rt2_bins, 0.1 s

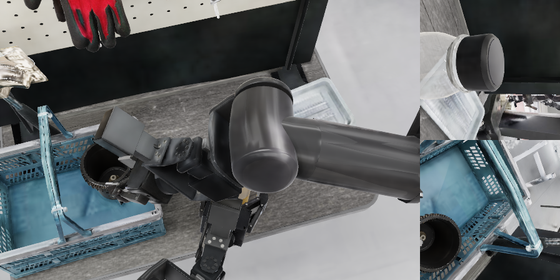R 453 121 218, 41 57 -72, 81 -58 0, 43. L 441 -79 88, 80 -52 -29, -55 -83 -2, 80. Camera 149 59 921, 42 -12 -90, -27 -96 0

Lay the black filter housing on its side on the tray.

0 130 132 123 128 129 128 156 124 131 129 128 128 128 63
